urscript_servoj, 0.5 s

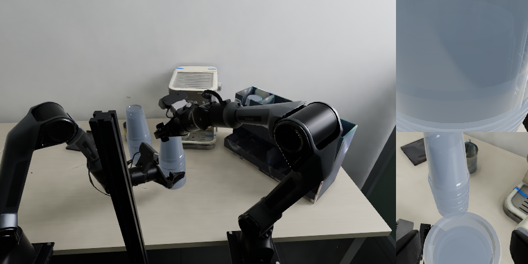R joints 35 75 -43 3 11 -1, 297 -82 229, 65 47 -60, 58 -81 -1, 80. L joints -53 122 -42 0 -58 -1, 289 -78 73, 58 -76 -31, -79 -61 0, 100. Camera -363 -133 664, 82 -5 -56, -6 -100 0
servoj([0.6110, 1.3104, -0.7490, 0.0506, 0.1951, -0.0243]) # right
rq_move(51) # right
servoj([-0.9297, 2.1308, -0.7259, 0.0046, -1.0143, -0.0162]) # left
rq_move(0) # left

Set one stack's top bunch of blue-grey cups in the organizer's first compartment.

servoj([0.6162, 1.3077, -0.7268, 0.0434, 0.1722, -0.0185]) # right
rq_move(50) # right
servoj([-0.9305, 2.1300, -0.7275, -0.0085, -1.0147, -0.0054]) # left
